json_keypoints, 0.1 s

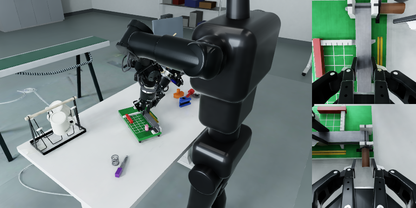R 423 -73 50, 29 53 -80, 89 -47 1, 33. L 372 25 56, 26 -13 -96, -46 -89 0, 27. Camera -257 801 704, 50 -69 -52, -81 -59 0
{"right": {"points": [388.8, -136.1, 146.2, 399.7, -60.5, 49.8, 447.0, -85.4, 50.5]}, "left": {"points": [340.9, 40.8, 171.0, 360.8, 4.1, 56.1, 382.4, 45.6, 56.1]}}

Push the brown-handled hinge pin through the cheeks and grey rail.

{"right": {"points": [393.5, -136.0, 147.7, 413.8, -64.5, 52.2, 440.6, -78.7, 52.2]}, "left": {"points": [340.8, 40.9, 171.0, 360.8, 4.2, 56.1, 382.3, 45.6, 56.1]}}
